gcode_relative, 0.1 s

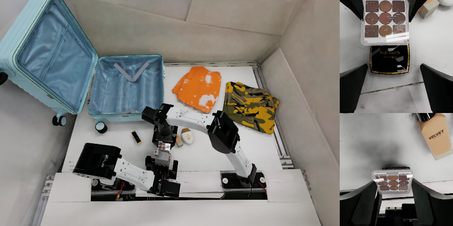R 167 68 60, -2 0 -100, -16 -99 0, 62. L 84 72 24, 84 -17 -51, -19 -98 2, 95. Camera -169 32 941, 51 0 -86, -1 -100 -1

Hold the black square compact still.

T1 G91 G1 X1.0 Y-0.7 Z0.0 A0.0 B0.0 C0.0 S47.0
T2 G91 G1 X-0.2 Y-0.4 Z-0.1
